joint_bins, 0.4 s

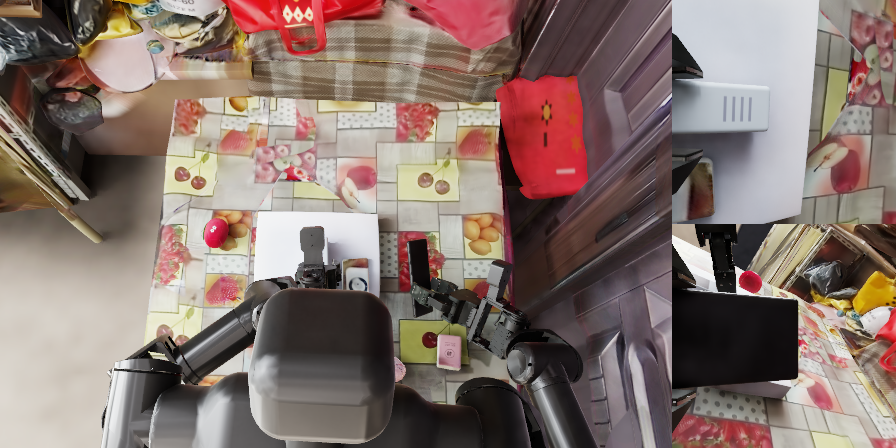R joints 33 -42 2 -110 -64 30 26, 310 -195 150, 50 76 -41, 35 -61 -71, 75. L joints -2 23 -48 -109 73 28 72, 349 34 103, 53 -1 -85, 10 -99 7, 54. Camera 24 -21 1380, 32 2 -95, 7 -100 0

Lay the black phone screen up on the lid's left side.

117 137 138 132 114 139 133 81 149 159 147 103 149 110 68 223
